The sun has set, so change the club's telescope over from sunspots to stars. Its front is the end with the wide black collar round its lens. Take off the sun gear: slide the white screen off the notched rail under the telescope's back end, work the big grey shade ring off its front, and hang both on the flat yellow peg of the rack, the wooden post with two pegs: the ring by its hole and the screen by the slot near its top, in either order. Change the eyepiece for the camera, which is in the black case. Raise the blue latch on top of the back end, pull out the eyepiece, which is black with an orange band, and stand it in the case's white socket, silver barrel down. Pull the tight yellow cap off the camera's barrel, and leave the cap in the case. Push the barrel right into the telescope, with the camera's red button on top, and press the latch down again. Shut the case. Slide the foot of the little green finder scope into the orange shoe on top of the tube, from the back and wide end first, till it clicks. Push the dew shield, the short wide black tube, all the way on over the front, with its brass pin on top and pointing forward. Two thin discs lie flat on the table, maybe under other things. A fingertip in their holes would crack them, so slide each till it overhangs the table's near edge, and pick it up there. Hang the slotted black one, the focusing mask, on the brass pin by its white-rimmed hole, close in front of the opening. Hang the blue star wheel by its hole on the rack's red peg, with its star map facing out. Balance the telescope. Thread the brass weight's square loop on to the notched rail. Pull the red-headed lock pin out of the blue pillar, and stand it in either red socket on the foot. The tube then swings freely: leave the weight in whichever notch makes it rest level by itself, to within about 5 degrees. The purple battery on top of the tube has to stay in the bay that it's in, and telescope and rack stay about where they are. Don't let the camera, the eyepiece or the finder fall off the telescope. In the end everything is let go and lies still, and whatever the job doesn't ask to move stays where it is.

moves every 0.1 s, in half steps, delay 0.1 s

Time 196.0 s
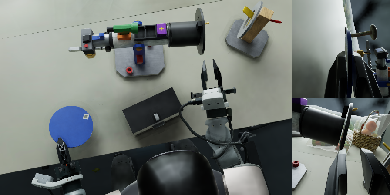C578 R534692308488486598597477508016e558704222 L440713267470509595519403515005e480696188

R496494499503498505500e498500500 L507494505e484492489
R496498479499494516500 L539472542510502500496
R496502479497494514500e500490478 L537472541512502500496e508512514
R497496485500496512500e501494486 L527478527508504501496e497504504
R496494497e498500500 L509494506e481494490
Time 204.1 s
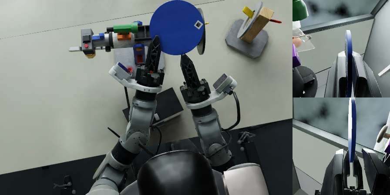C578 R515668305467455583499588548022e551708230 L503663315519454587500412453005e472708241

R497496516
R497496516
R499498514
R500498512
R500500510
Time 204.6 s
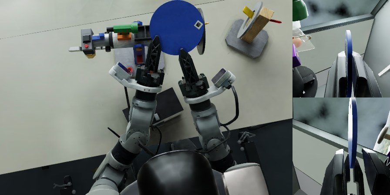C578 R514666308467455583499588548022e550709234 L503663315519454587500412453005e472708241

R501500508
R501500504
R504502503500502500478
R504500503500502500478
R502500502500502500492
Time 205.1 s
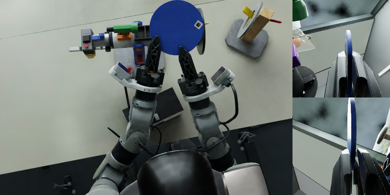C578 R514666309467455583499588547005e549709235 L503663315519454587500412453005e472708241

hold
hold
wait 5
L500500500500500502514
L500500500500500502514
L500500500500500502511
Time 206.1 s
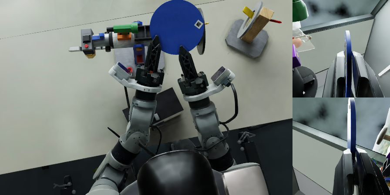C578 R515667309468456584499589547005e549709235 L502663315519454587500412453016e472708241

R496498497
hold
hold
hold
hold
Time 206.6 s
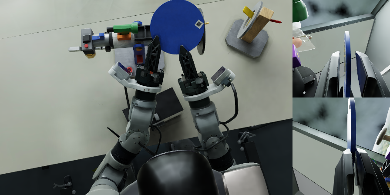C578 R514666309468455583499588547005e549709235 L502663315519454587501412453018e472708241

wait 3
L496506489
L492512478
R514498501501506496496 L491520460501500504500
R531494500500514490496 L491522450503500507500
R553488500499526484496 L464528442508496534500
R569484501499534482496 L438528442512492557500
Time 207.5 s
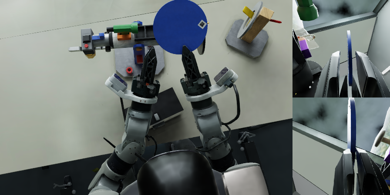C578 R518666309471457585507588547005e551708234 L499669308522456587509412453018e464708232

R591482503497546473496 L427526446517490574500
R607484504494554466496 L428518452521490573500
R620492502489556459496e565482498 L440518464525490572500
R624502503484554454496e582472495 L446520474529490573500
R626508503478552453496 L460524486535492574500
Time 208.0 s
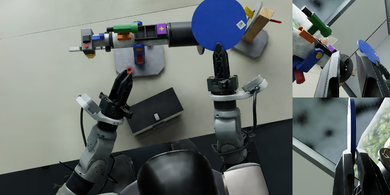C578 R538664310491468594546583532005e560705233 L485677298542462583557440444018e445701220

R628512503476552455496 L468528496537492574500
R624516503474550454496 L475530502541492573505
R626518503472550452496 L477532504541492575505
R624516503472550452496e564438483 L477532504541492575506
R626520503471550450496e557436486 L479532502539494574500
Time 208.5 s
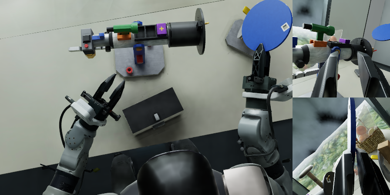C578 R563669311517487598579560494005e575696230 L481684298560467573577497436024e440696220

R613528507471546450496 L477534502539494574505
R602536511467542449496 L477534504541492575500
R580550519461534446496 L478534508543492573500
R567560523455528447496 L482534511543494573500
R552574526451524448496 L491532517542496567500
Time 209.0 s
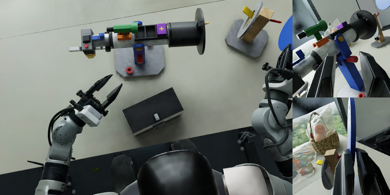C578 R580679314539503592590520462005e583686232 L478692299573483566562558446028e440696225

R544578526449522448496 L496532520544498561500
R525578527457518455496 L503530527545498555500
R512574525466514465496 L508530532545498553500
R496564520478510478496e488512543 L514532535545500551500
R489554516487508483496e485518536 L515532537547502552500
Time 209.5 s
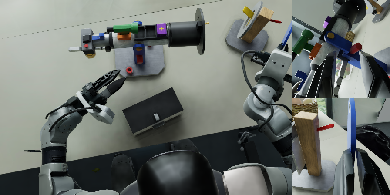C578 R581696321548518586588482455005e584685242 L482697306580494560527593474028e443697236

R497530507494506491496 L510530532541502544500
R506508501499506494496 L507528528532500536500
R514492499503506496496 L502520521523500527500
R514488501505504497496 L501512518521500520500
R514486503505504497496 L496504511512498510500
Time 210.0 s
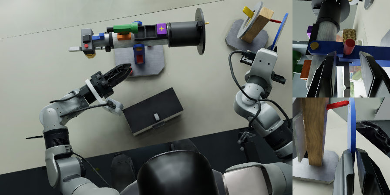C578 R579702322549520585587477456005e583687245 L486703311583502556498600499028e446697244

R514486503505504497496 L495498507
R514488503505504497496 L493492505
R510488502504504499496 L493488505501498494500
R506492501 L491488502501498494500
R504496501 L491490502501498494500
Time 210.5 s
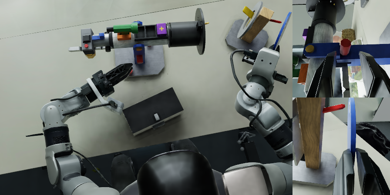C578 R580700322550518584586477454005e583686245 L486704312583504556495600500028e446696245

L493490503
L493494503
L496496501
hold
hold
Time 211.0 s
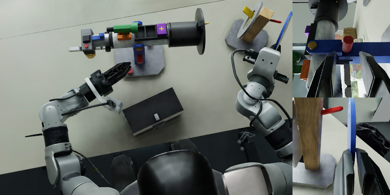C578 R580700322551518584585477453005e583686245 L485703312582502557498600501028e446696245

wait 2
R493502503
R491504506498500500496
R487510506
R487516504494502501496
R485516503
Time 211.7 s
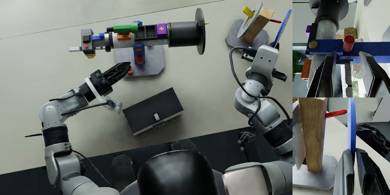C578 R579700324551518584585478453005e582687247 L485702312582501557498600501028e446696245

R485514505
R483518505
R500500500500500500496
R500500500500500500496
hold
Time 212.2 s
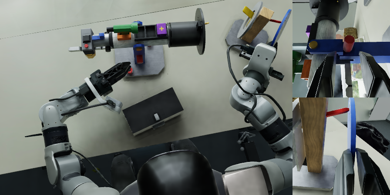C578 R579700324554518583584477451005e581688249 L485702312582501557498600501028e446696245

hold
R496502501
R496502501
R499500496
R503498493496498501496
